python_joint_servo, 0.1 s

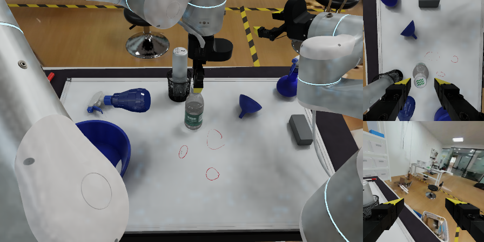R joints -84 68 -25 106 -7 97 -15, 944 -261 274, 76 55 -35, 63 -76 17, 87. L joints 140 47 -13 102 58 28 -50, 724 -39 208, -1 1 -100, -100 0 1, 51. Camera 69 33 813, 64 -2 -76, -2 -100 2
right.servo_j([-1.464, 1.186, -0.434, 1.857, -0.114, 1.686, -0.260])
right.gripper.move(0.087)
left.servo_j([2.441, 0.816, -0.227, 1.780, 1.009, 0.483, -0.875])
left.gripper.move(0.051)

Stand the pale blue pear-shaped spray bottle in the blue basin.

left.servo_j([2.421, 0.877, -0.230, 1.788, 0.973, 0.466, -0.947])
left.gripper.move(0.054)
